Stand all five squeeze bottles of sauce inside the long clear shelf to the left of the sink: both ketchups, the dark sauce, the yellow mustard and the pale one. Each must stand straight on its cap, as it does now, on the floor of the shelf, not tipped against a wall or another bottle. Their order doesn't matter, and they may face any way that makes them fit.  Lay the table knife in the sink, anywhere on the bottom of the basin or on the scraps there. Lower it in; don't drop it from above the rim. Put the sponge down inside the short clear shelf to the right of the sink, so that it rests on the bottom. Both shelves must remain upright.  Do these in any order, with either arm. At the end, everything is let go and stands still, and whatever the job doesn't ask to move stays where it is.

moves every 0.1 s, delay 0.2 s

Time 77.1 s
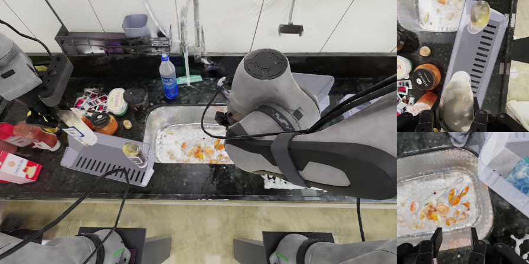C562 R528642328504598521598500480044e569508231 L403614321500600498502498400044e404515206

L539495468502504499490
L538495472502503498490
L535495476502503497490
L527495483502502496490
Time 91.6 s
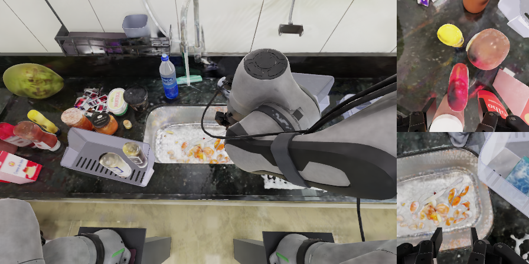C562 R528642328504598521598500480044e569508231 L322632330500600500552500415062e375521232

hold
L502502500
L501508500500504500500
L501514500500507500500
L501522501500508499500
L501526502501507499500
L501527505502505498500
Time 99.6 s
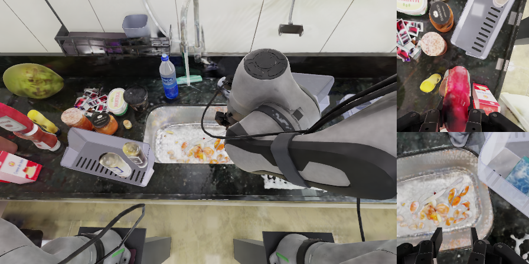C562 R528642328504598521598500480044e569508231 L355602325500600496519496402031e386519212

L544489493504508500490
L536489494504506500490
L536489494505507500490
L538490493505507500490
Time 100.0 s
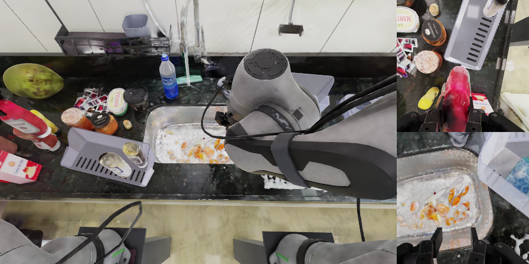C562 R528642328504598521598500480044e569508231 L369602323500600496510496401031e386521207

L543490492504508500490
L536490494504506499490
L538490494504507499490
L542489494504507498490
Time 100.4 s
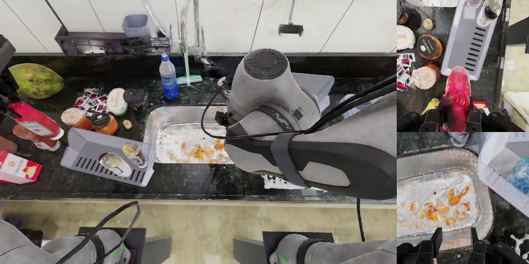C562 R528642328504598521598500480044e569508231 L380602320499600496503496400031e385522203

L549489494504508498490
L543489495503507497490
L545489495503507497490
L547489494503507496490
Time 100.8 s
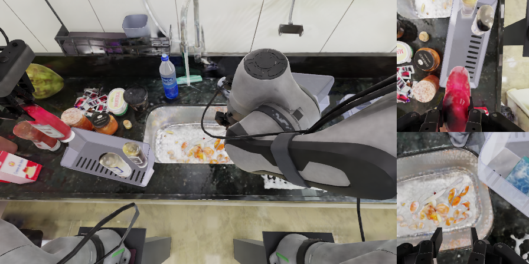C562 R528642328504598521598500480044e569508231 L389602319497600497496497400031e385524201

L552489494503508496490
L544489495503506496490
L541500495503506497490
L537509495502506496490
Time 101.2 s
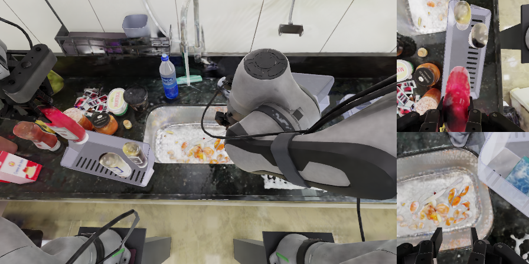C562 R528642328504598521598500480044e569508231 L402603317497600498487497401031e383525200

L536514496503506496490
L532513499504505496490
L524512502504503496490
L517509504504502496490
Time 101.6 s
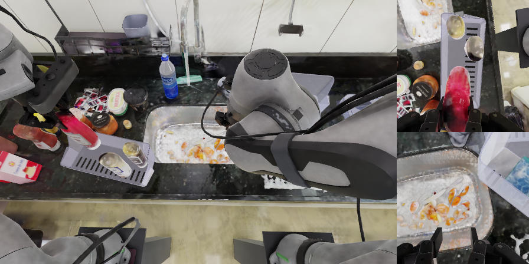C562 R528642328504598521598500480044e569508231 L411607314496600496480495402031e382525201

L511508506504501496490
L508506507504501496490
L506505508504500497490
L504504509504501497490
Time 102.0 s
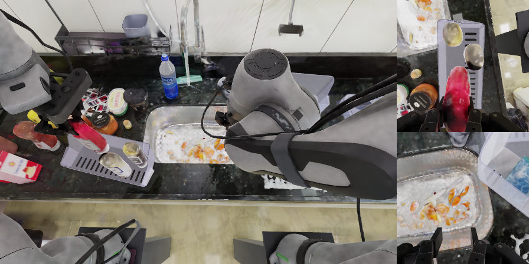C562 R528642328504598521598500480044e569508231 L415613313497600496477495403031e381525202

L503503510505501498490
L502503510505501498490
L502503510505501499490
L502500510504501499490
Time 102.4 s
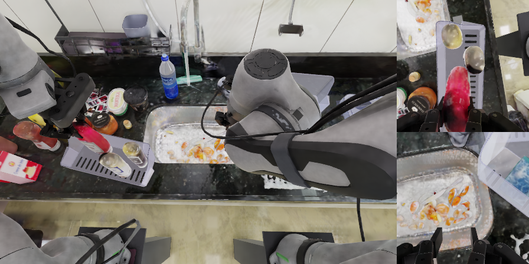C562 R528642328504598521598500480044e569508231 L416616312499600496477496403031e381525202

L502497510504501499490
L501495510504500499490
L501494511505500498490
L501493511505500498490
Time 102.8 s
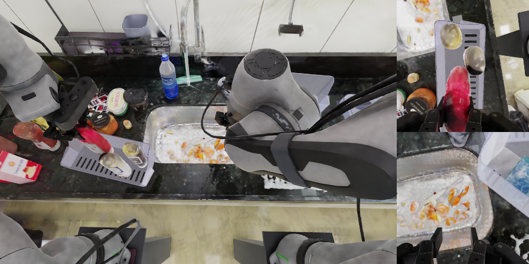C562 R528642328504598521598500480044e569508231 L416618312498600496477496403031e381525202

L501493510505500498490
L501494508504501499490
L501494505
L501495503
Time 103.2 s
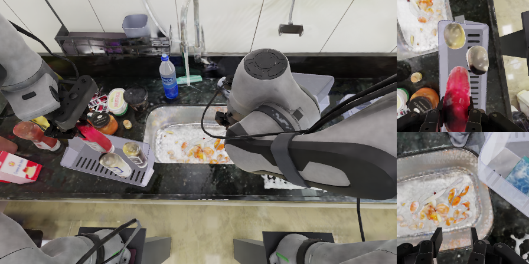C562 R528642328504598521598500480044e569508231 L416618314499600498477498403031e381525203

L501497501
L501498500
hold
hold
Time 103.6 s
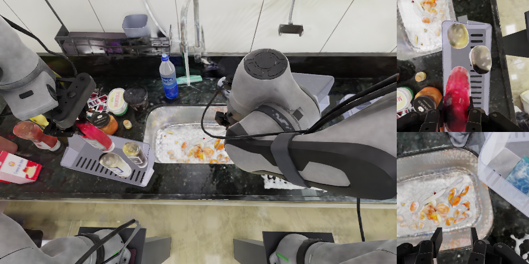C562 R528642328504598521598500480044e569508231 L416617315500600500476500403031e381525202

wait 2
L500516499
L499531499
L499533499
L500541499
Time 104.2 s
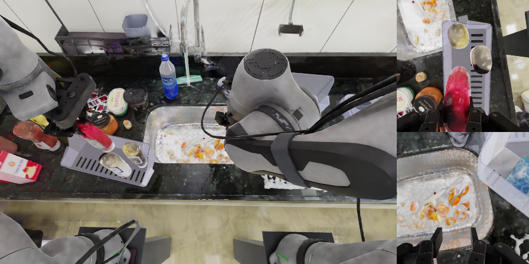C562 R528642328504598521598500480044e569508231 L416618315500600501476501403031e381525202

L500542500
L500542500
L499538500
L499533500
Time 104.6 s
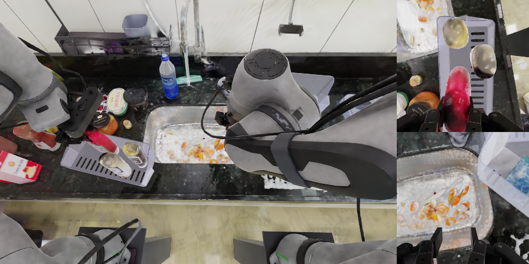C562 R528642328504598521598500480044e569508231 L416627315500600501475501403031e381524204

L499527501
L499523501
L499519501
L499516500
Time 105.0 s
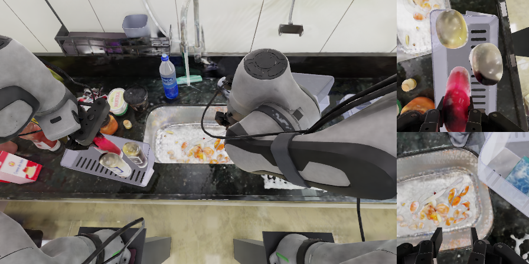C562 R528642328504598521598500480044e569508231 L416637314500600500475500403031e383521209

L499514500
L500514500
L500514500
L500514500e500497512
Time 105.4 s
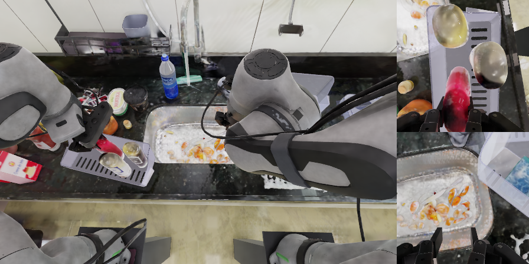C562 R528642328504598521598500480044e569508231 L416641315500600500474500403031e385519213

L499511499e499498510
L500508499
L500505500500497500490
L500504500500497500490
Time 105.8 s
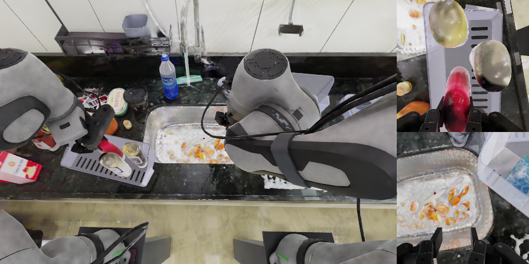C562 R528642328504598521598500480044e569508231 L416644315500600500474500404031e385518215

L500504500500497500490
L500504500
L500503500
L500503499
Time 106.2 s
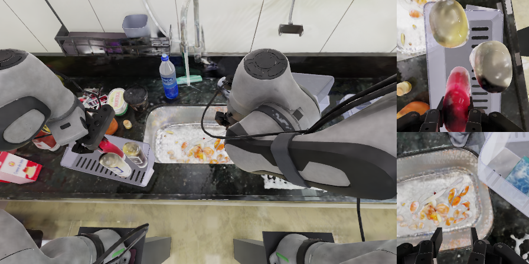C562 R528642328504598521598500480044e569508231 L416644315500600500475500403031e385518215

L500502499
L500502499
L500502499500500500540
L500502499500500500540
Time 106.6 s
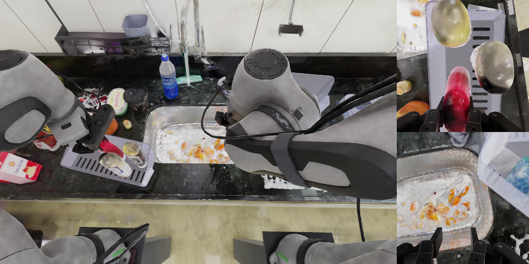C562 R528642328504598521598500480044e569508231 L416644315500600500476500403031e385518216

L500502499500500500540
L499502498499500500540
L499502497499500500540
L499501498499500500531
